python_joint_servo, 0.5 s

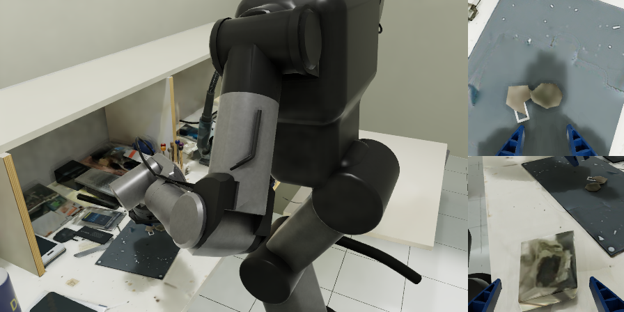R joints -11 -58 66 -90 17 -27 -56, 183 -78 47, 18 87 -46, 98 -21 1, 73. L joints 5 36 -19 -111 -132 -54 -56, 295 155 52, 35 -46 -81, -79 -61 1, 33. Camera -274 761 702, 44 -76 -48, -86 -50 2
right.servo_j([-0.184, -1.009, 1.149, -1.578, 0.300, -0.478, -0.980])
right.gripper.move(0.073)
left.servo_j([0.084, 0.630, -0.338, -1.939, -2.302, -0.947, -0.970])
left.gripper.move(0.033)

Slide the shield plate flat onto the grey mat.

right.servo_j([-0.177, -1.042, 1.143, -1.619, 0.293, -0.467, -0.972])
right.gripper.move(0.075)
left.servo_j([0.089, 0.606, -0.349, -1.950, -2.366, -0.966, -1.012])
left.gripper.move(0.034)
